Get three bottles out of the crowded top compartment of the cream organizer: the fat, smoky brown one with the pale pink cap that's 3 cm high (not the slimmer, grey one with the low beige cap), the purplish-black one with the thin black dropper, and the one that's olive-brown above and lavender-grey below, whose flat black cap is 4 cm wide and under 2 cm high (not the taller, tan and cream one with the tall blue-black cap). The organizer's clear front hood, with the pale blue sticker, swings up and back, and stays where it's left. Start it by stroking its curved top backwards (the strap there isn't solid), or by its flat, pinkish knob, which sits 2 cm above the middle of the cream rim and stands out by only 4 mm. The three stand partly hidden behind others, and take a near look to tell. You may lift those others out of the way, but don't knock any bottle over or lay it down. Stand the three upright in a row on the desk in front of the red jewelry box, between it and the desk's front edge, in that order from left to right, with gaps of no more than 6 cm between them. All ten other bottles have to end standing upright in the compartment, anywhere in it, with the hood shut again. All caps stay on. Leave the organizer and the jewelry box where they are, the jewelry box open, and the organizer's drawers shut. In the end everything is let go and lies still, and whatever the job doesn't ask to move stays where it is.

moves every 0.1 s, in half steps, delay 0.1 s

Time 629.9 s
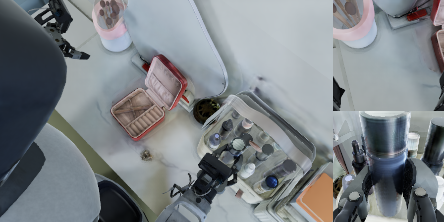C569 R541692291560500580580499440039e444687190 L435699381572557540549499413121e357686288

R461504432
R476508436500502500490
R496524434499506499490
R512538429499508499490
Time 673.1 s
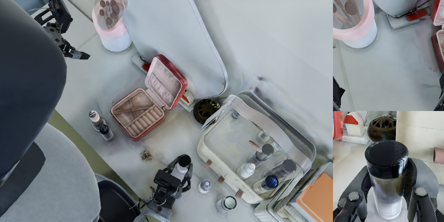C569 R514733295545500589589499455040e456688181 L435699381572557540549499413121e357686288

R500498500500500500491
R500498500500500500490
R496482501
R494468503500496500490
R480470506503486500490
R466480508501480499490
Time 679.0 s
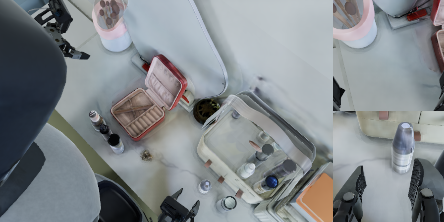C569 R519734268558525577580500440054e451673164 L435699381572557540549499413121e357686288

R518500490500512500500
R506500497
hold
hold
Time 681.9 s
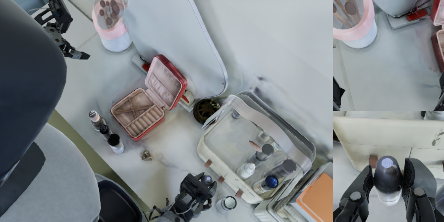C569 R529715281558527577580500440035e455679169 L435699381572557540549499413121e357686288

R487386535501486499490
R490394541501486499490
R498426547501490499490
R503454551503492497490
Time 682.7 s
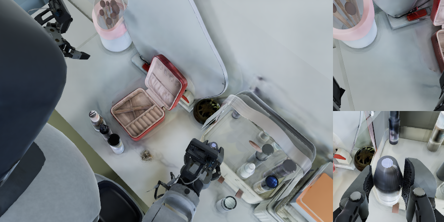C569 R533694300549526583586500449035e465689178 L435699381572557540549499413121e357686288

R527508547e517530554
R514522531e503516534
R504544516
R500554511
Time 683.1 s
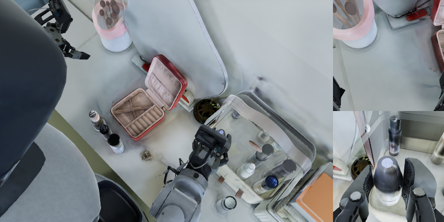C569 R537698307549525583586500449035e468694186 L435699381572557540549499413121e357686288

R497552506
R497542503
R499522501
R497510503
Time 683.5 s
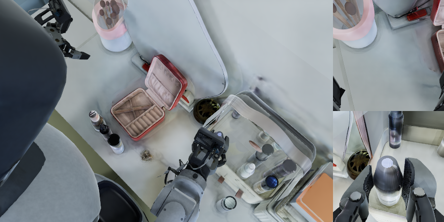C569 R537706308549526583586500449035e468694187 L435699381572557540549499413121e357686288

hold
hold
hold
hold
R500500500500500500514
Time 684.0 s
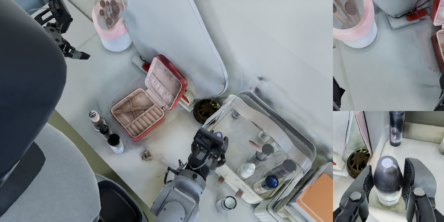C569 R536707308549526583586500449035e468694187 L435699381572557540549499413121e357686288

R500500500500500500510
R500500500500500500506
hold
hold
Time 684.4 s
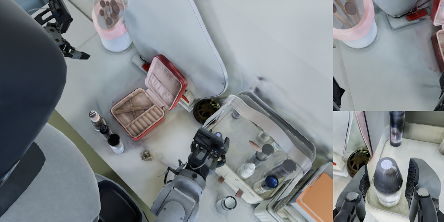C569 R536707308549526583586500449045e467693185 L435699381572557540549499413121e357686288

hold
R489500483
R479500465
R465504439
R456506422
R464518407501504499500
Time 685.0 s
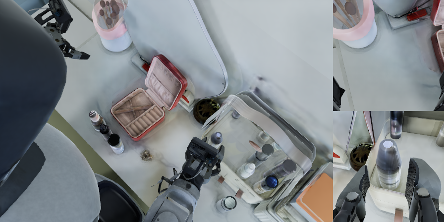C569 R530706298549524584586500449045e462687177 L435699381572557540549499413121e357686288

R475528398506506497500
R488546388506510497500
R495556384506512494500
R506568387507514493500
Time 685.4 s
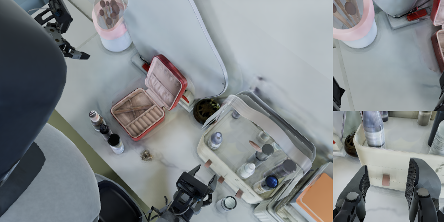C569 R527711277556515582583500444045e454675165 L435699381572557540549499413121e357686288

R515574390510514493500
R524580403510514493500
R531582415509514492500
R530564442507512493500e501530527
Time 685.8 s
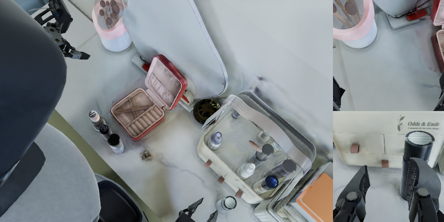C569 R531725258564504577577500436045e452673164 L435699381572557540549499413121e357686288

R527550462506508494500e504530527
R516524482504504496500
R507510493
hold
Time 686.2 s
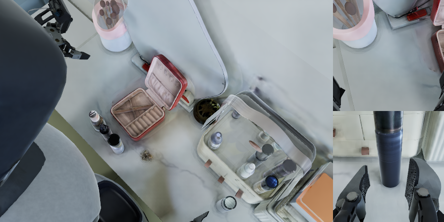C569 R534731253566500575575500434045e453677167 L435699381572557540549499413121e357686288

hold
hold
R517506517499502501512
R534510534499502501512
R539504543501500499508
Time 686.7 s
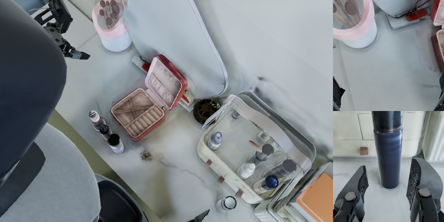C569 R537733256567501575575500433055e454679169 L435699381572557540549499413121e357686288

R539504543
R532504535
R528500528
R515500516
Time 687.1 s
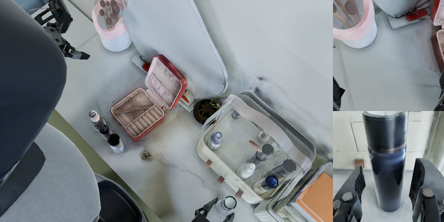C569 R544733263567500575575500433056e458684173 L435699381572557540549499413121e357686288

R506500506
hold
hold
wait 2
R500502500497500500472
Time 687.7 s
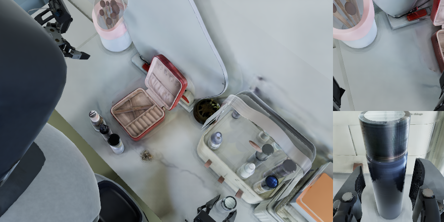C569 R545733264566500575575500434056e459685174 L435699381572557540549499413121e357686288

R500500500497500500472
R500498500500500500483
R500498500501500499489
R500498500501500499489
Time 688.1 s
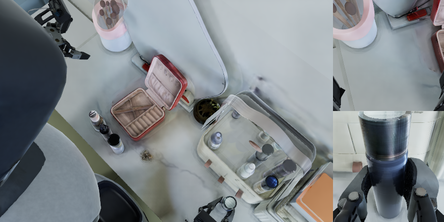C569 R545733264567500575575499433040e459685174 L435699381572557540549499413121e357686288

R500498500500500500489
R499474504
R496450507
R489418517
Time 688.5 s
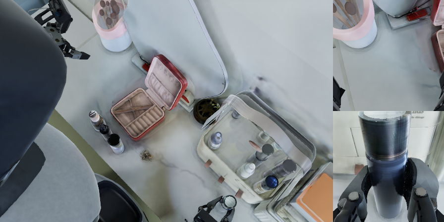C569 R544729265566500575575499434040e457683172 L435699381572557540549499413121e357686288

R480398528
R474384539
R472384545
R471390551
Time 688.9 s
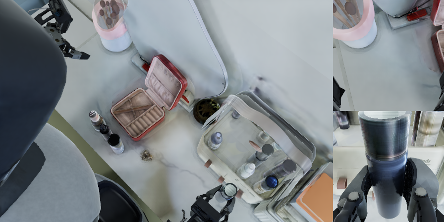C569 R540708272567501575575499433040e453679170 L435699381572557540549499413121e357686288

R473398555
R480428551503502500490e480512525
R487452547e487520532
R511478548
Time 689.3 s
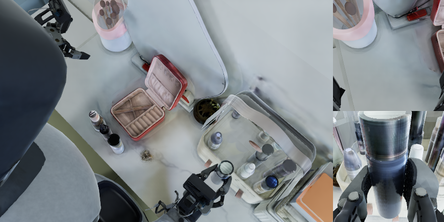C569 R536693282567501574574499433040e451681173 L435699381572557540549499413121e357686288

R531486554
R546494555
R552496555
R539508540
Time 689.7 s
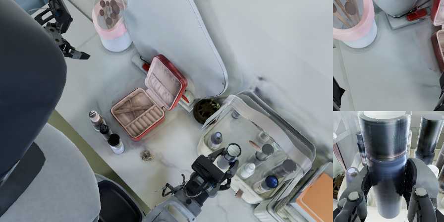C569 R543693293567501574574499433040e455688182 L435699381572557540549499413121e357686288

R524520527501502499490
R511542514
R507554507
R503554503
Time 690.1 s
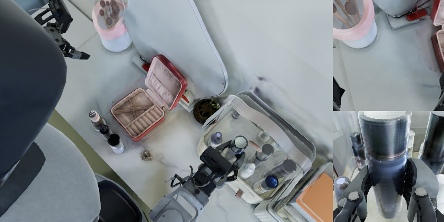C569 R547700297568500573573499432040e459692187 L435699381572557540549499413121e357686288

R501544501
R500522500
R500506500
hold
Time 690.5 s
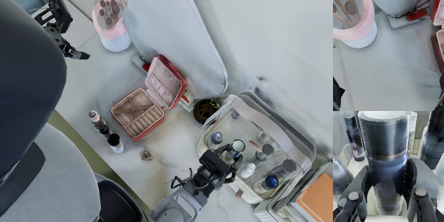C569 R547705297568501573573499432040e459692188 L435699381572557540549499413121e357686288

hold
R500500500500500500514
R500500500500500500510
R500500500500500500506
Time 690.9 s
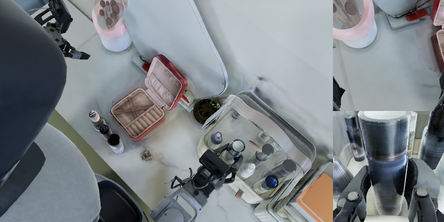C569 R547705297568501573573499432049e459692188 L435699381572557540549499413121e357686288

hold
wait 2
R485500484
R468500467
R456498450500500500500
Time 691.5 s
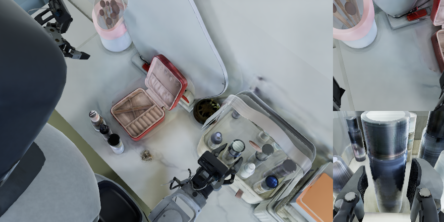C569 R544704294568500574574499432049e456690185 L435699381572557540549499413121e357686288

R454494442
R473474448503500497500
R493456459507500493500
R516420465513500487500
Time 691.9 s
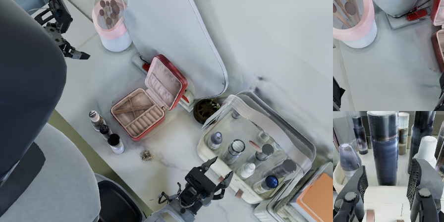C569 R538698284568495573573500432049e452684177 L435699381572557540549499413121e357686288

R528400466514500486500
R536384465516500482500
R536382465516500482500
R536386465517500483500e509500494
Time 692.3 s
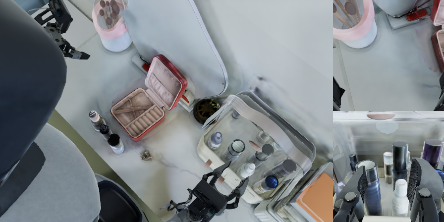C569 R545676277566479572573500432049e453682173 L435699381572557540549499413121e357686288

R534388466517500483500e510504501
R534412478511502486500
R531436492506502492500
R538466519499500501500
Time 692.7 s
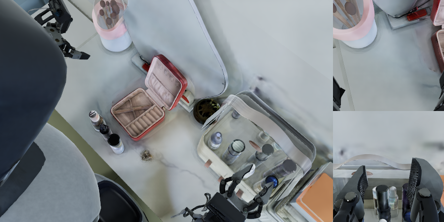C569 R551659272565467569573499432049e457684174 L435699381572557540549499413121e357686288

R548482540493500507500
R545492540490500507500
R535500536491500506500
R511520511
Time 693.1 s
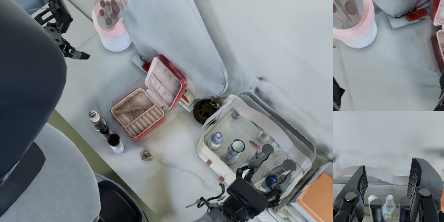C569 R560657280566475571573499432049e464688178 L435699381572557540549499413121e357686288

R489538491
R472562474
R463574463
R465592464496500507500
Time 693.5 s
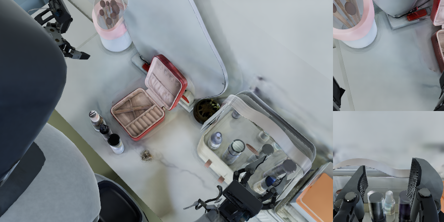C569 R555663275565472570573498432049e461686176 L435699381572557540549499413121e357686288

R469602469494500508500
R477602477491500508500
R485602484490500510500
R493600493489500511500
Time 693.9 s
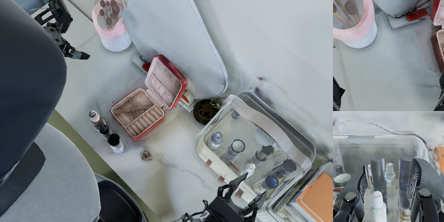C569 R551681270566477571573499432049e455682172 L435699381572557540549499413121e357686288

R496600499487500513500
R503596506487500513500
R508592511487500513500
R514574514489500511500
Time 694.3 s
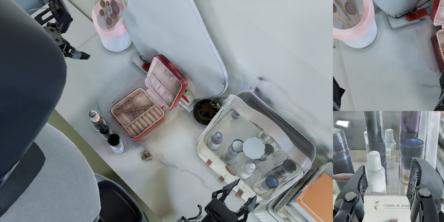C569 R551700271568489573573499432049e455683173 L435699381572557540549499413121e357686288

R515558516490500510500e511520523
R514538514494498506500e508516520
R510528510496500504500
R507516504
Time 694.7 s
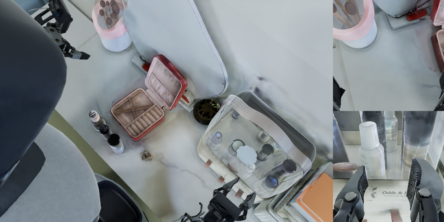C569 R554708274568496573573500432049e457686176 L435699381572557540549499413121e357686288

R501508501
R500506500
R500506500
R500506500
R500506500
R500504500
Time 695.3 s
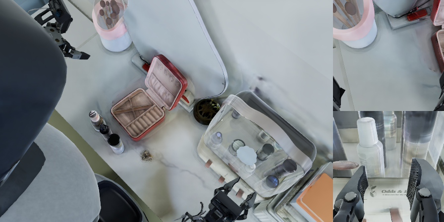C569 R554709274568497573573500432049e457686177 L435699381572557540549499413121e357686288

hold
hold
R484494487500500500540
R470486473501500499540
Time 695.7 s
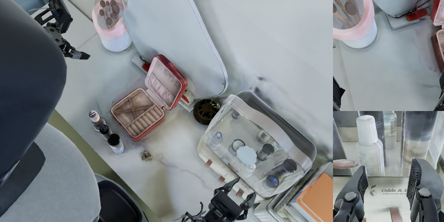C569 R553709273568497573573500432062e456685176 L435699381572557540549499413121e357686288

R456466464504498496528
R446448463506498494509
R442438464507498493500
R444436466507498493500
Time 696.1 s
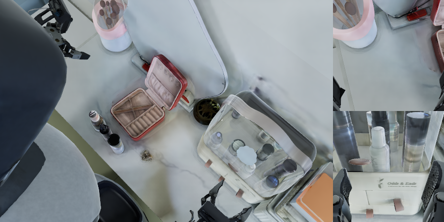C569 R543699266567491574574499433089e449677170 L435699381572557540549499413121e357686288

R456450473506498494500
R466462480504498496500
R482480490
R493494496
